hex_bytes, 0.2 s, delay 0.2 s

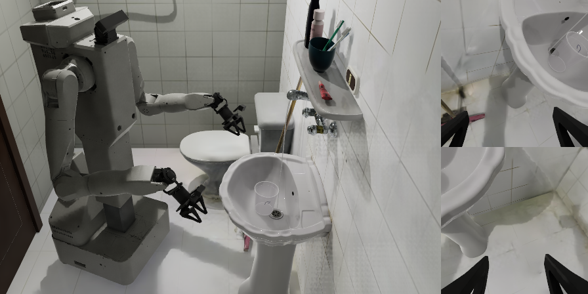R -75 1183 1242, 68 67 -31, -37 -5 -93, 57. L 103 1156 1825, 62 59 -51, -40 -33 -86, 89. Camera 1368, 0 56 83, 100 0 0

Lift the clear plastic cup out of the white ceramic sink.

88E6DD8048147B381B8108678BC80D74D7BE731029
